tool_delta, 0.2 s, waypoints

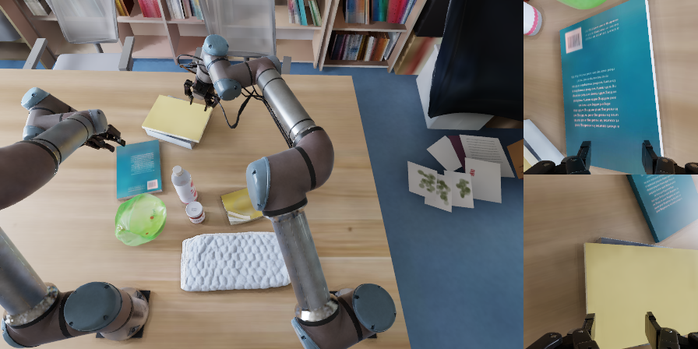R -227 876 824, -33 94 9, -91 -34 25, 55. L -540 953 673, 48 88 6, -87 48 -12, 55. Camera 1037, 2 86 50, 100 -2 0

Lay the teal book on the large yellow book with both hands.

R500500500500500500499 L570518502503495490499
